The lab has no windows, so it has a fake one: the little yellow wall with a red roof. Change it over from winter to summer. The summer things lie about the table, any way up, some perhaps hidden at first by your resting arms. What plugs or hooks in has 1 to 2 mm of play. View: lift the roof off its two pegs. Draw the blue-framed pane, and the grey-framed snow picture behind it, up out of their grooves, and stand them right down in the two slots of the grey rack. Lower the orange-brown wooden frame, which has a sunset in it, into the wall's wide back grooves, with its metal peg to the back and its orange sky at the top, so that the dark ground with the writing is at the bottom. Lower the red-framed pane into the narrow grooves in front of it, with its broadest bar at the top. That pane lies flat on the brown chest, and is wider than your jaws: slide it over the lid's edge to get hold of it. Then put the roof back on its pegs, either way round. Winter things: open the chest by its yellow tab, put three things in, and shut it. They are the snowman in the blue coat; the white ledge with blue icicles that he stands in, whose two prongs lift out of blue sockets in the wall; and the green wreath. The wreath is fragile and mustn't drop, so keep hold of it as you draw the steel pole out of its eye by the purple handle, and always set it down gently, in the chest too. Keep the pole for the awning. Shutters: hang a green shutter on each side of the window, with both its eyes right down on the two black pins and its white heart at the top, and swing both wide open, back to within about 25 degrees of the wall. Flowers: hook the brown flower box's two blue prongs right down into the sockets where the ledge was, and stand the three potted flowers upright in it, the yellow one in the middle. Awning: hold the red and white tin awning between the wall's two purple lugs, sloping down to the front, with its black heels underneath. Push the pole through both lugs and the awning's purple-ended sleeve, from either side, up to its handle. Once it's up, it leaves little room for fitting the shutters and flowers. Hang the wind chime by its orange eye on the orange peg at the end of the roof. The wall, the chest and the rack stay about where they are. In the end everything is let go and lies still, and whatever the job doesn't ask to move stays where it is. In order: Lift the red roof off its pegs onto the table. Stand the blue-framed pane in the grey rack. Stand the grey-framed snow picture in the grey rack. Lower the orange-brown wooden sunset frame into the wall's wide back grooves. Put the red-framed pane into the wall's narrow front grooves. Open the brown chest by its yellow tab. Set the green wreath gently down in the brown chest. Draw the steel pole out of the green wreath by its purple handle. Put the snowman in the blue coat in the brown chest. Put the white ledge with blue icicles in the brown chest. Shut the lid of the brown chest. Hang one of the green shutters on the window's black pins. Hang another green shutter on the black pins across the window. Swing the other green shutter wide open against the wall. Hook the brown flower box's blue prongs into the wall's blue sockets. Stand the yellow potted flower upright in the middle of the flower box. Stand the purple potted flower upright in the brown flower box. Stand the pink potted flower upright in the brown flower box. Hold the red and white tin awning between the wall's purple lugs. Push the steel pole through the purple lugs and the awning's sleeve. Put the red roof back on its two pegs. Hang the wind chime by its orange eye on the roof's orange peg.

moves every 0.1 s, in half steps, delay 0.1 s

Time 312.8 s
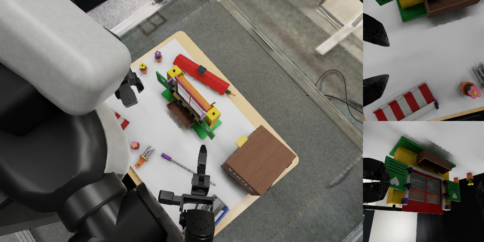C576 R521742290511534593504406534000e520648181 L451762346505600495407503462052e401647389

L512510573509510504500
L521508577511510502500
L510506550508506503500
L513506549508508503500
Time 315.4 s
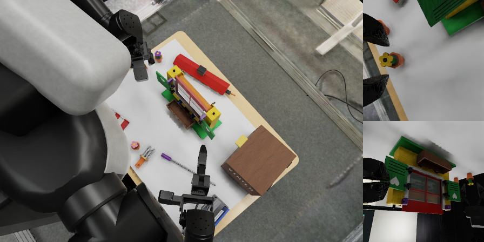C576 R521742290511534593504406534000e520648181 L460773379498600509402500480052e411642391

L500522500
L503518499
L501516498
L501510498
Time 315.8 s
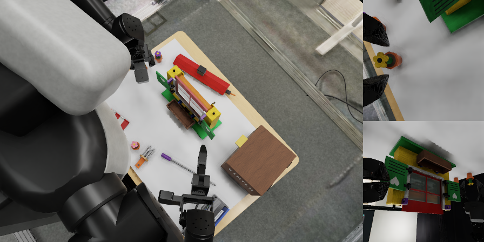C576 R521742290511534593504406534000e520648181 L459777379498600509402499480052e413644390

L501510498
L501512498
L501512498
L501508498498500499494
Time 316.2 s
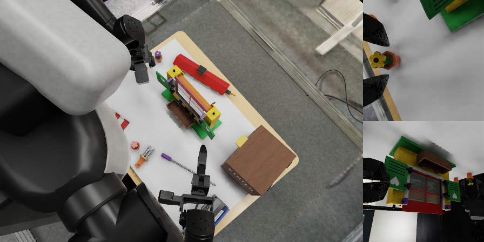C576 R521742290511534593504406534000e520648181 L459779380497600509402499480052e413646389

L502502497498500499494
L501500498500498500493
hold
hold
